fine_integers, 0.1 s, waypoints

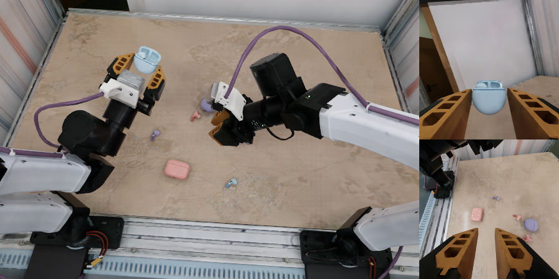R 214 7 156, 7 76 -65, 99 -14 -5, 25. L 289 159 263, 89 -33 32, -26 -93 -26, 49. Camera -125 8 716, 48 1 -87, 6 -100 2
21427,686,15605,-18423,-15626,-8039,2465,28921,15917,26260,17072,-5624,24964,4925

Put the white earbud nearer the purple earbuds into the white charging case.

19315,-1852,11094,-17188,-17811,-7828,2568,28899,15924,26113,17147,-5600,24920,4434
